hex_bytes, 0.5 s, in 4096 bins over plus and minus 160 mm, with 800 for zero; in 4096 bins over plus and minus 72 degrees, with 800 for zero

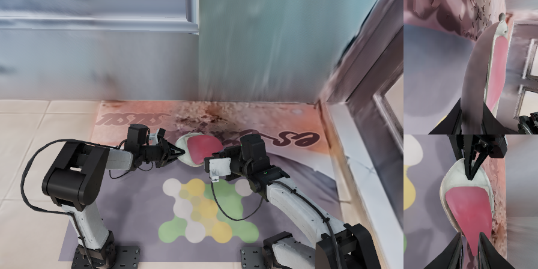R 57 718 399, -61 57 54, -6 -72 69, 18. L -68 794 460, 87 42 26, 39 -91 15, 13. Camera 861, 1 82 57, 100 -1 0

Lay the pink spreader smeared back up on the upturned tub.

66B85F8757008E665CD1A90779E6E87FE6D6837FFF
